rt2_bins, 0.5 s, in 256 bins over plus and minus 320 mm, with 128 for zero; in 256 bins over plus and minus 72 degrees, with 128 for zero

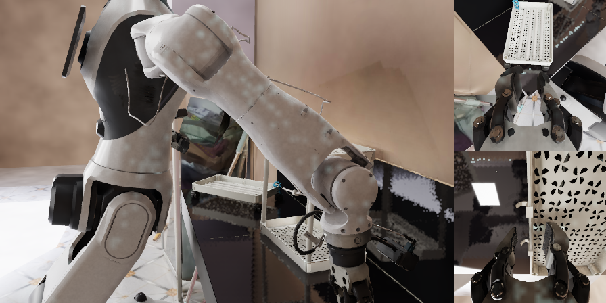R 243 -635 35, 14 -2 -99, -13 -99 1, 43. L 181 354 171, 55 -66 -50, -77 -64 0, 22. Camera -169 -1154 448, 33 93 -19, 94 -33 0

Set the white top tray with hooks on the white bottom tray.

0 128 128 128 129 132 128 255 128 128 128 128 128 128 208
